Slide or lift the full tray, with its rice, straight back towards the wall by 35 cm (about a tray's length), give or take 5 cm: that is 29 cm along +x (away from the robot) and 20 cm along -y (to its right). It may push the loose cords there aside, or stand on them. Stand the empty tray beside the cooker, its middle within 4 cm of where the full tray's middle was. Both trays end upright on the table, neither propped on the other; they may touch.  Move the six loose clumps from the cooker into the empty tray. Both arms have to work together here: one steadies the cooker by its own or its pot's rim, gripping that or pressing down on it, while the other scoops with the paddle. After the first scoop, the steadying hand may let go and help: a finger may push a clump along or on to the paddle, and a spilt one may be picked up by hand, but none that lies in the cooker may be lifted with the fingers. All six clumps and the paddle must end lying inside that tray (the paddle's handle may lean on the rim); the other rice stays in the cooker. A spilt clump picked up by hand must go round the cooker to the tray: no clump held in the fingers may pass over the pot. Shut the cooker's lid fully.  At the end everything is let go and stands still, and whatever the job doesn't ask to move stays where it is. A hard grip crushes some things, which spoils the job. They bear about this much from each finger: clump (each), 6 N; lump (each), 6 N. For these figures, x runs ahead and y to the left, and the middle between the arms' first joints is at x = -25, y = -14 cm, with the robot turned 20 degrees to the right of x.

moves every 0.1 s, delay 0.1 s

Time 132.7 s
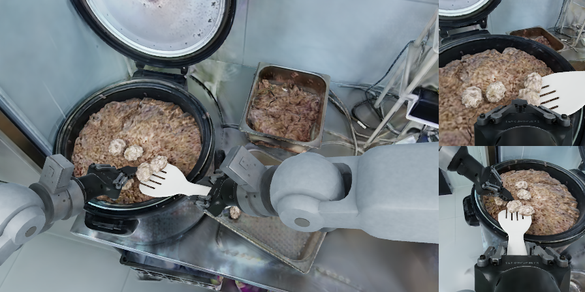C559 R486657317443575533547498588034e606557274 L453670338547562562579502438000e368620216

R504501498502500505490 L498483505
R503501499501500503490e506502497 L497486506
R503501499502500504490 L498487506
R504501498503500505490 L498487505
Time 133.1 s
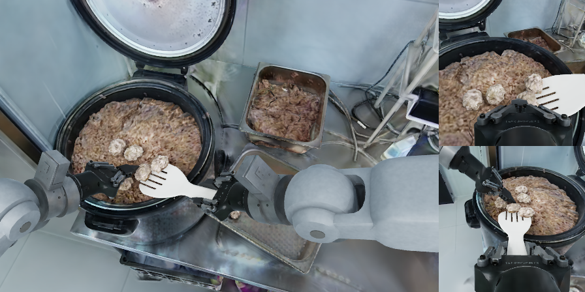C559 R487657316436569535547498588034e612560273 L453667338549563561578501437000e368620216

R505502496502501505490 L498488504
R505503497502501505490 L499489504
R504502497502500504490 L499489504
R505502497501500504490 L500491503
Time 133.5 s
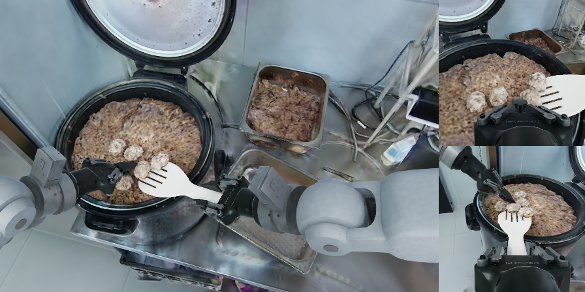C559 R489657316432563538547498588034e616563273 L452666338549562561578501437000e368619216

R504501498502500505490 L500492503
R503502499501501503490 L501493503
R502502498 L501492503
L501492503
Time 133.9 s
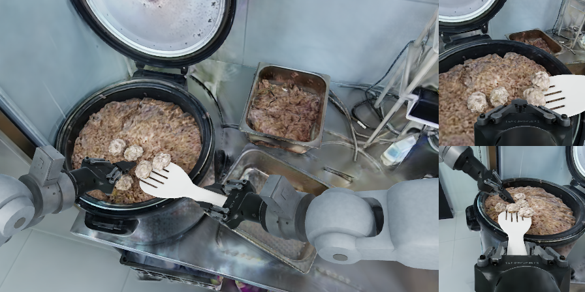C559 R490657315429558540548498588034e619566272 L452665339549563561578501437000e368618216

L501492503
L501494502
L501496501
L500498501
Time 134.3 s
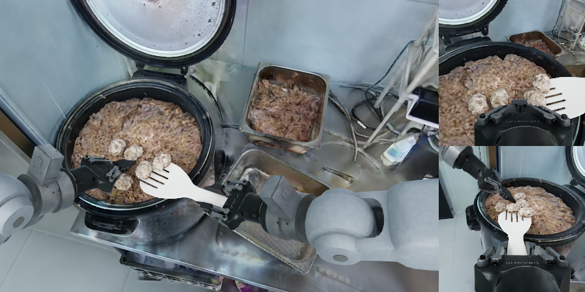C559 R490657315429559540548498588034e619566272 L452664339549562561578501437000e368618216

hold
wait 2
R500500506500497500490 L498499502500498500500
R501500511500494500490 L496500503501496500500
R504498527500491500490 L493502505501492499500
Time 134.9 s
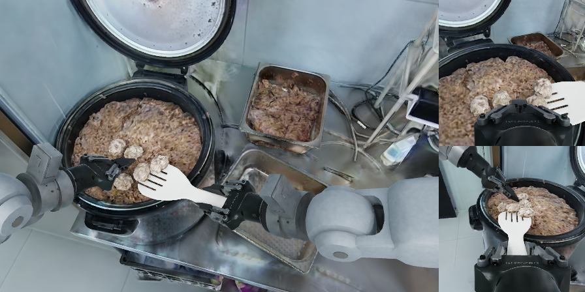C559 R490657315428559537544498590034e619567272 L451663340548561563579502439000e368618216

R505497536500487500490 L491503506502488498500
R507496546501487500490 L490505506502487499500e501507495
R507497546501487500490 L491506505501487499500e500508498
R506499533501492500490 L496502503501492499500
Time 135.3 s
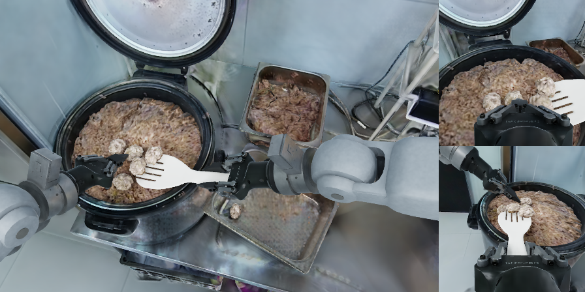C559 R490656324422558523527499596034e621570274 L447663343538558572588502452000e368619214

R505499533501491500490 L496503503501492499500
R503499533501486500490 L492503506502488499500
R504498534501491500490 L496504503501492499500
R504497534501491500490 L499506502501494499500
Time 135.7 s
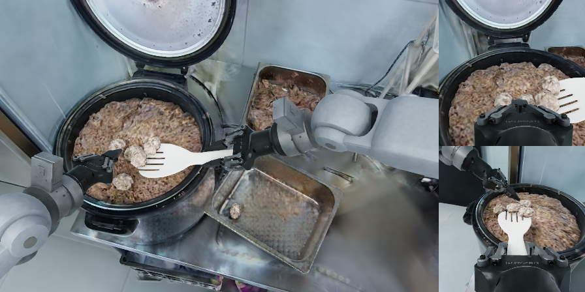C559 R492656338419558507508498600034e616572282 L442663347526555579595502468000e368620214

R503497534501486500490 L493507505501490499500
R504498532502491500490 L498507502500493499500
R503500532502492500490 L501512500500497499500
R502501531501487500490 L500519501500496500500
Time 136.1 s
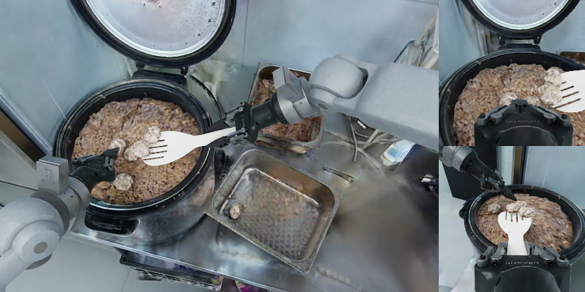C559 R493655348419558494491497600034e608576291 L440664349518552583598501478000e368619217

R500510531501491500490 L503523499
R499517525501496500490 L509521498
R499520510 L512515499
R498519504e499515508 L516510500
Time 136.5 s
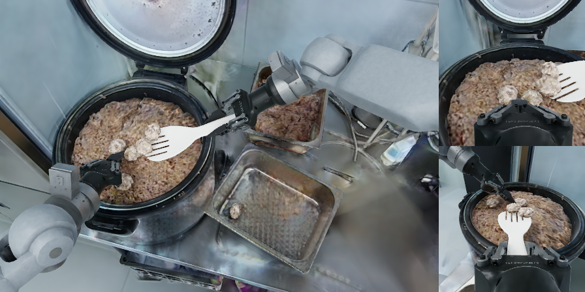C559 R492659357420558485479496598034e601582299 L441671349515552584598502482000e367619221

R499513501e502511504 L520505501
R499508501 L523505500
R499503501 L524503500
R499503500 L529503499499503499500
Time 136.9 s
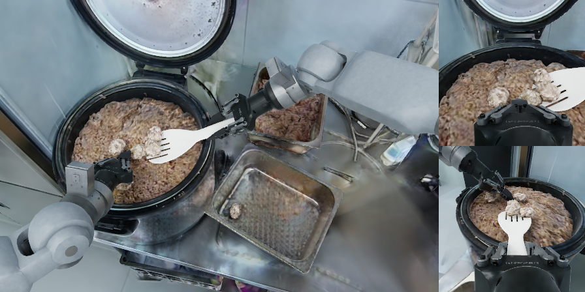C559 R493663358420558485479496598034e601585301 L445672352512552585599503484000e367619229

R497502498 L533501498499504498500
R495502496 L536500496498505497500e504492528
R494498495 L533496493498506497500e503492517
R494494494499498502490 L529492491499507498500
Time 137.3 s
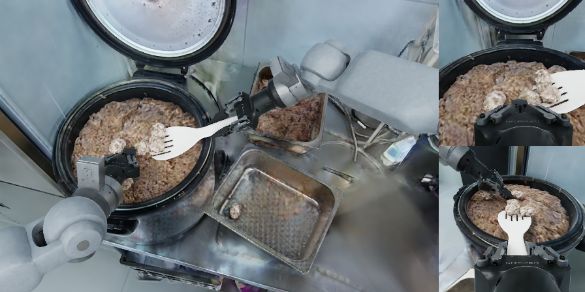C559 R495664359420559487481496598034e601585300 L448671354509552585599503488000e368618237

R494487493499498505490 L520485489499507498500
R502484500499500505490 L489481496
R505485502499500504490 L487481498
R503488502500500503490 L492487497
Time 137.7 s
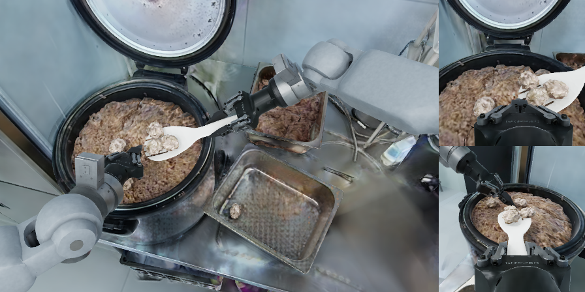C559 R493660357418555484479497598034e602585300 L453666351516553583598501481000e368617235

R502493502 L497494498
R501497502 L500498499
hold
hold
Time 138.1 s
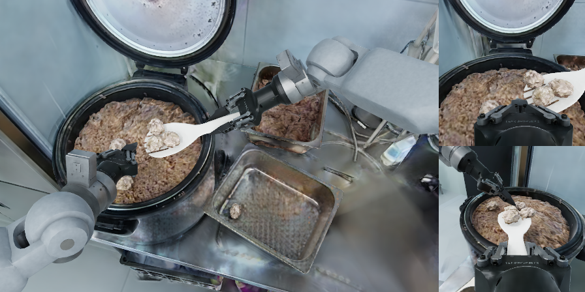C559 R494657358417553484479496598034e604586299 L451663351515553583598501481000e368618232

L501501499
L501501499
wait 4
R506500498
R513500496499500501490
R526500492499501502490
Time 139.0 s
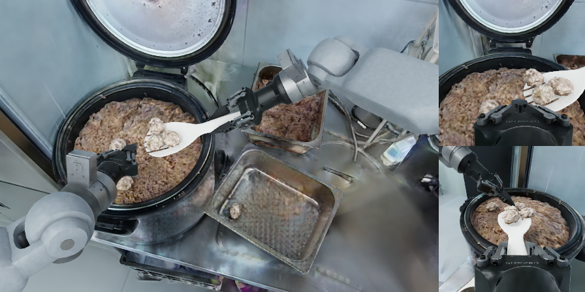C559 R494657358416553484479496598034e604586299 L451663351516553583598501481000e368618232

R534501490499501502490
R530501491
R529501491499501501490
R532501489
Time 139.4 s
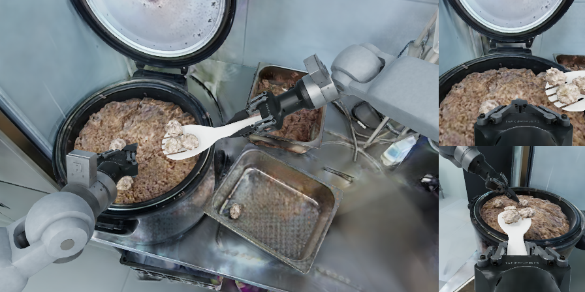C559 R507657354415550484480497598034e613587294 L451663351516553583598501481000e368618232

R537502489500501501490
R523501493
R524501493500500501490
R530502490500500501490
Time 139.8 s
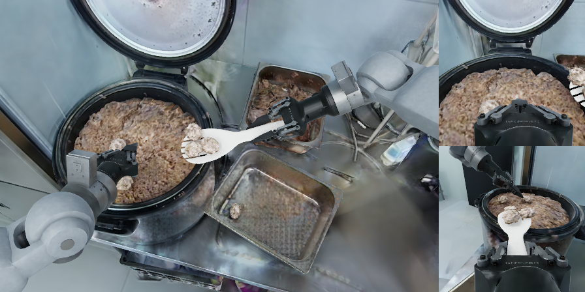C559 R518657351414548484480497598034e621588287 L451663351516553583598501481000e368618232

R538503490
R525502492
R523504492499501501490
R529507490e517510484
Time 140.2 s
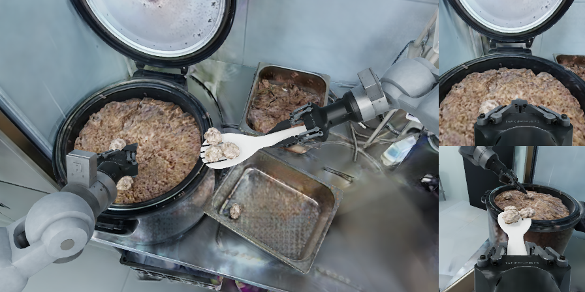C559 R529657349413548485481497598034e627589282 L451663351516553583598501481000e368618232

R537510490
R523505494
R521510495
R526516492
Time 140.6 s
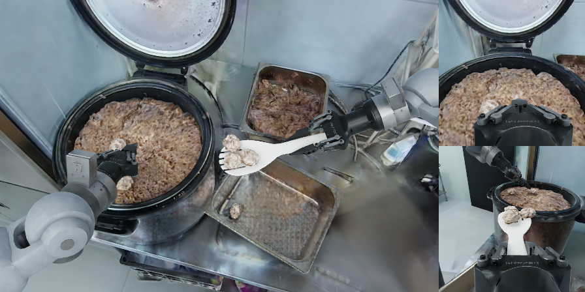C559 R541660345413546485481497598034e633593276 L451663351516553583598501481000e368618232

R533522491500502500490
R522516494
R517518494
R519524493
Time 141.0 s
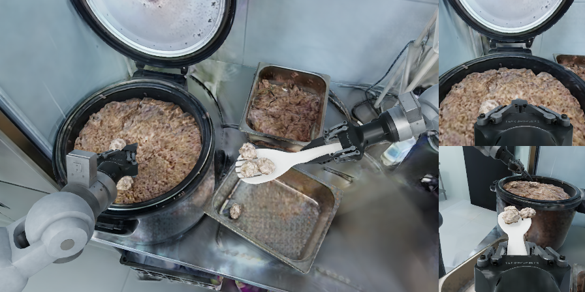C559 R550666342412546486483497598034e637596272 L451663351516553583598501481000e368618232

R524531492
R518535495499501498490
R511537497500501497490
R508538497500500497490
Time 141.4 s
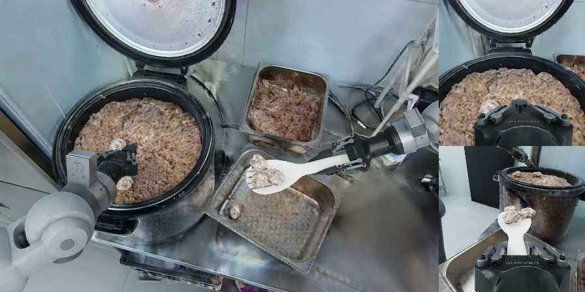C559 R557676341413547486483497598034e638600272 L451663351516553583598501481000e368618232

R505524497
R503525498499500497490
R502532499500500496490
R502540496500500496490
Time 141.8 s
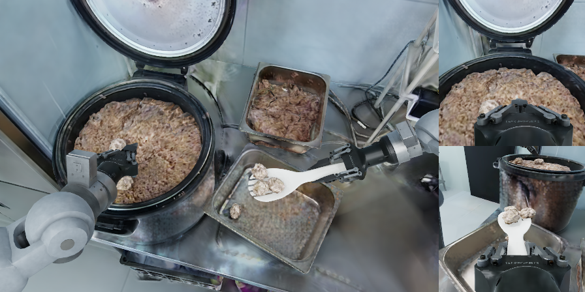C559 R559689340415550487483497598034e637603275 L451663351516553583598501481000e368618232

R502525497
R498524497500500494490
R494531499501500490490e498504505
R491527495500499492490e498505504
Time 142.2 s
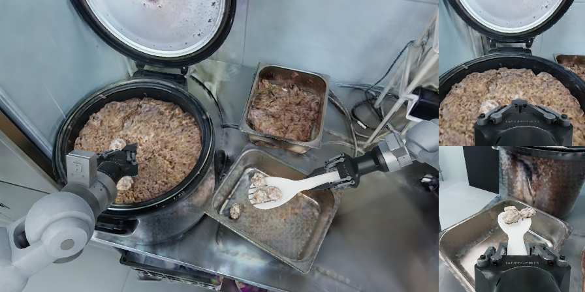C559 R560702340419557488484497599034e635604278 L451663351516553583598501481000e368618232

R486518495501499489490
R484516496502499482490
R480503495503498481490
R482496494503498481490
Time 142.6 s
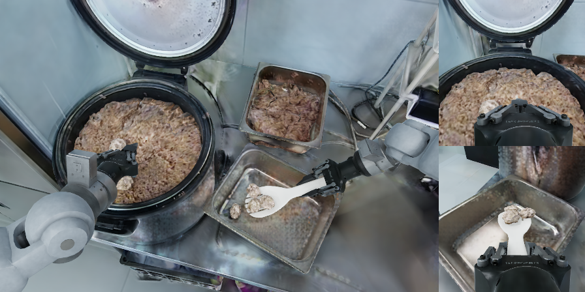C559 R555710339432573490483498599034e633601280 L451663351516553583598501481000e368618232

R485489495503499481490
R485486495503498481490
R490483496503498482490
R494483497503498483490
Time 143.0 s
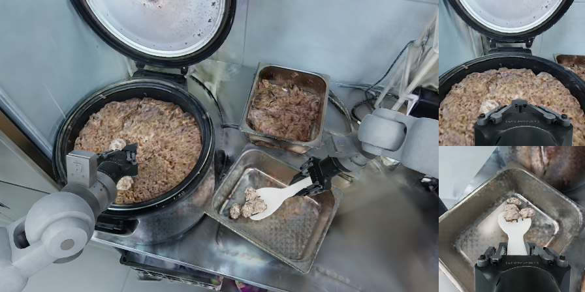C559 R550706338455589493483499599034e627589282 L451663351516553583598501481000e368618232

R503482499502499488490
R508481499501499493490
R515478502500500502490
R518475502499500509490
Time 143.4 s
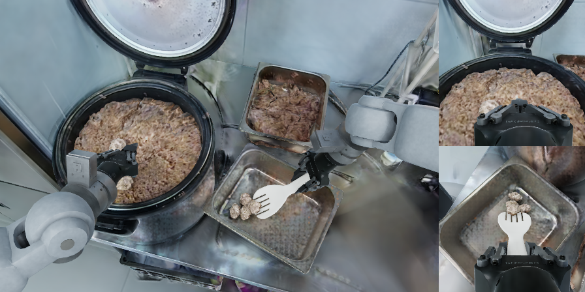C559 R551698337467594494481499598034e624581281 L451663351516553583598501481000e368618232

R520478505499501514490
R516480505498501517490
R511483503497502518490
R508484504498503518490
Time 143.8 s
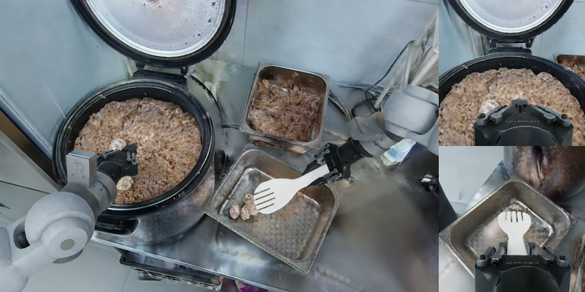C559 R556689338447585491481498598034e632585273 L451663351516553583598501481000e368618232

R497477501499504516490
R488470498499506513490
R474460494500508510490
R466455492500510509490e513504474
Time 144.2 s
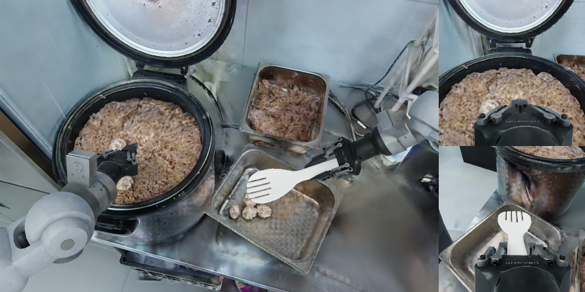C559 R554678338430571494489498599034e638591266 L451663351516553583598501481000e368618232

R463451491500509507490e511503475
R465451491500509506490
R467451493502508503490
R471453493501508501490
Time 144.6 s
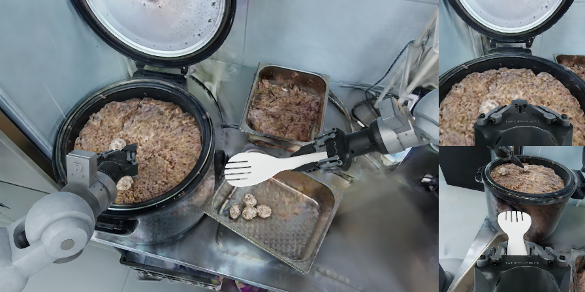C559 R541661336424565503503499600034e642591258 L451663351516553583598501481000e368618232

R478464495501505500490
R486477497501503500490
R494491498
R498497498
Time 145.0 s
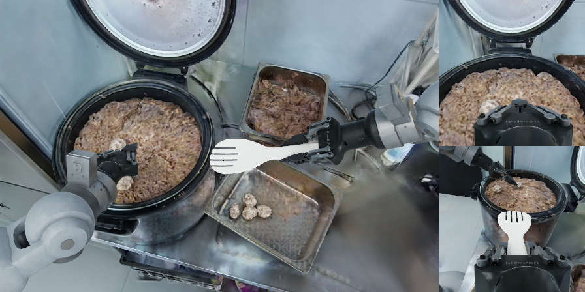C559 R532646334423563510512498599034e642588254 L451663351516553583598501481000e368618232

hold
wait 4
R494502502 L496501501
R488502504 L493501502500501500500
R475504505500500501490 L484501505500502500500
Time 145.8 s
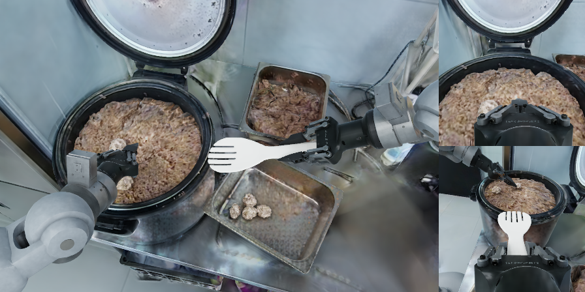C559 R531646335424564511513498599034e642587255 L451663351517553583598501480000e367618231

R467505507 L477502508500503500500
R474506503 L480501507
R474505504500499501490 L480501507500500500500
R469505508 L481501507500502500500
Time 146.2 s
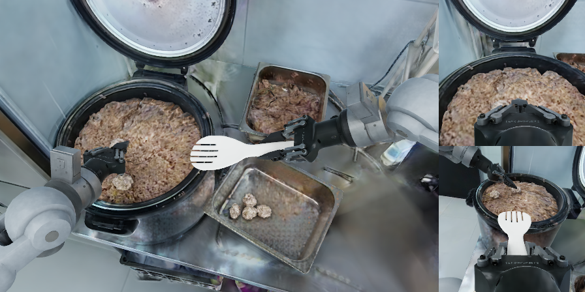C559 R520648337423563512513497599034e637584263 L445664353520553582597501476000e367620225

R471506506 L478501508500501500500
R471505507500500501490 L478500508501502500500
R468505509 L477500508501502500500
R471505506 L477501508500501499500
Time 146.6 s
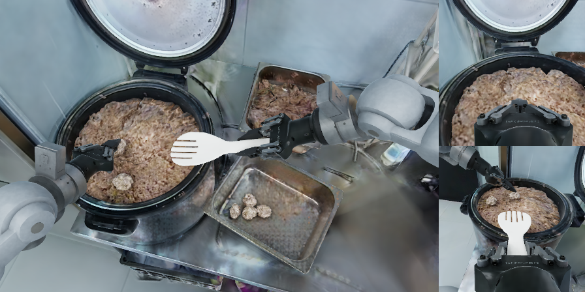C559 R508650340422561512514498599034e631581271 L439664355524553581596501471000e367621220

R470504506500500501490 L480502507500501500500
R467505509500500502490 L479503507500501500500
R471505506 L482503506500501500500
R471506507500500501490 L485508504
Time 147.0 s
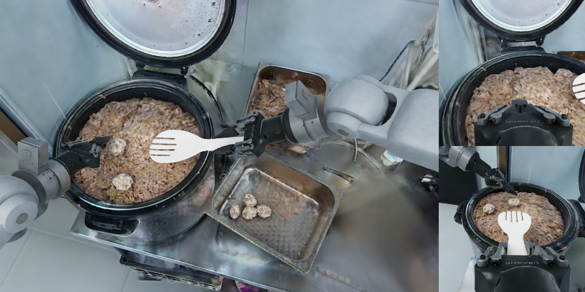C559 R497652342421560513514498599034e624580279 L433665357527553581595501468000e368621217

R467507509501501502490 L490512502500500500500
R474507505 L494512501
R482513503 L496512501
R483517505 L498514500
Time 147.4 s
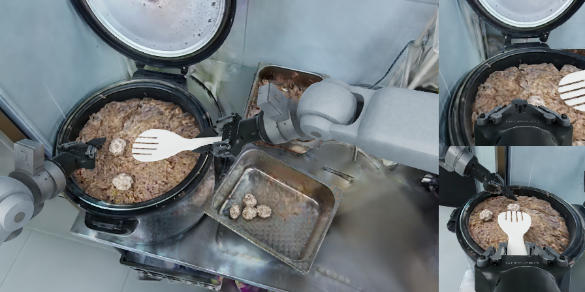C559 R486655344421559513514497599034e617580287 L429668358527553581595501467000e368621216

R488522502 L502514499
R494520501e496513510 L506511499
R498514501e500511506 L512506498
R498508500 L517503496
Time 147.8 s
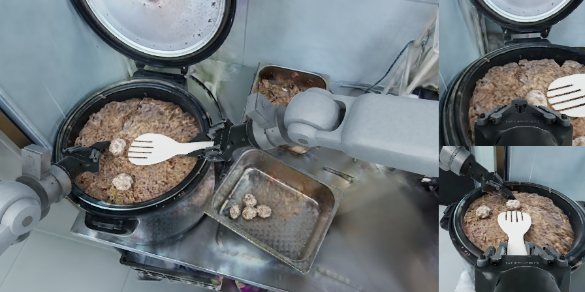C559 R482662346420559513515497599034e613583292 L430672358527552581595501468000e368621217

R499503500 L520501496
R500502500 L521501495
L521501495
L525500494
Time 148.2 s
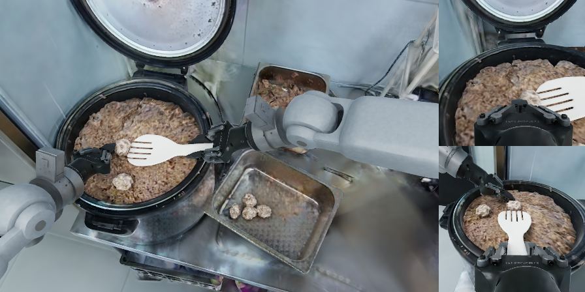C559 R482663346420559513515497599034e613585293 L436673357525552582595502470000e367620221

L529499492499503499500
L533498490499505498500
R499497499500499502490 L529493490499506497500
R499493498 L526489490499506497500
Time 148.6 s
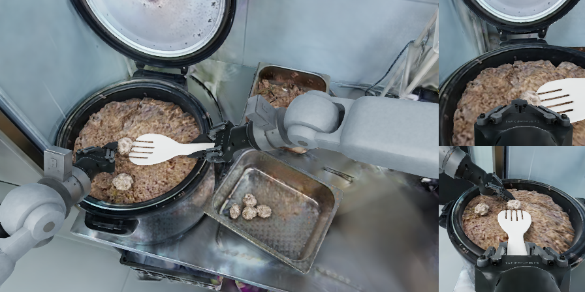C559 R482664346420559514515497599034e614585292 L439672357523553582596503471000e367620223

R502487498500500504490 L502482498
R504481499501500505490 L484478504
R504483499501500505490 L484480505
R503487500501500503490 L489485504
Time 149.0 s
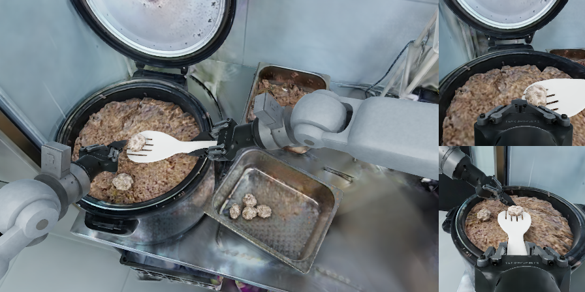C559 R483659345417555513515498599034e616585291 L442666356528553580594501467000e367620222

R501493499 L494492502
R500496499 L495496502
R499498499 L497499501
L497499501
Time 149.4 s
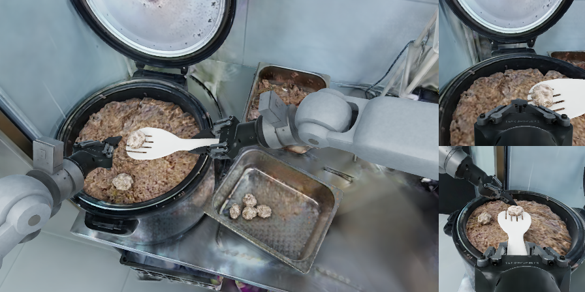C559 R484657345416553514515498599034e618585289 L440663356528553580594501467000e367620221

L497499501
L497499501
L498499501
hold
hold
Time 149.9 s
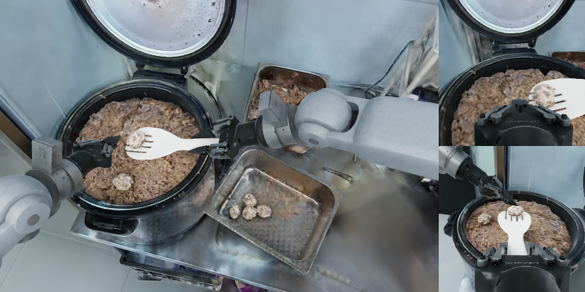C559 R484657345416553514515497599034e618585289 L440663356527553580594501467000e367620221

hold
R501497496500499498490 L499500493499500500500
R502494493499497496490 L497500487
R503488486499494492490 L497501475497501501500
R504484483500493488490 L496502466496502502500
R502484489501495491490 L499500474498502501500
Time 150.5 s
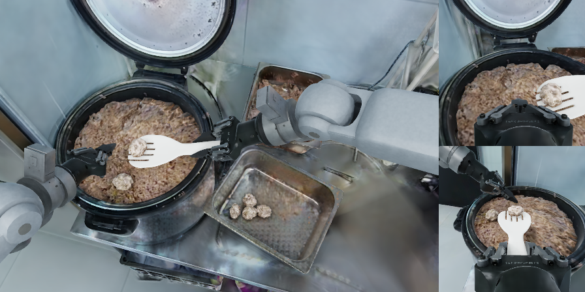C559 R485654340421561508509499600034e616581288 L437664349527556579594501467000e368622214

R501487490501495491490 L499501475498502501500
R504491486499494489490 L497502468496502501500
R502489488500495491490 L497501472497501501500e506491472
R500498493501497494490 L499509477497501501500
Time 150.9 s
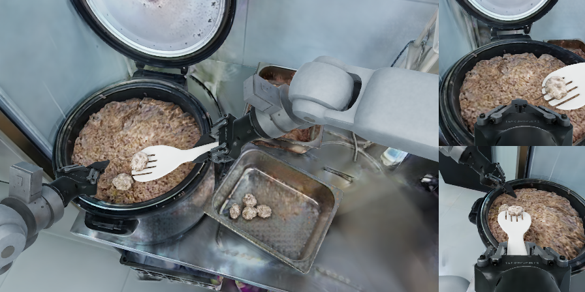C559 R487649334430571501500498600034e612572286 L436664338528559576594501465000e371623203

R500509493500497494490e484485500 L500515477497501501500
R499517495500497496490e485489502 L504517484
R499519500 L510518492
R501517501 L515513497
